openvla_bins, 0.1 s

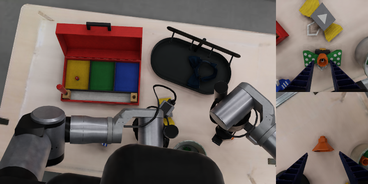R 301 126 1143, 24 36 90, -61 78 -15, 81. L 41 142 1171, 6 11 99, 81 58 -11, 42. Camera 1222, 0 -18 -98

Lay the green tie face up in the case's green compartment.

128 128 128 128 128 128 202 128 128 129 128 128 128 104
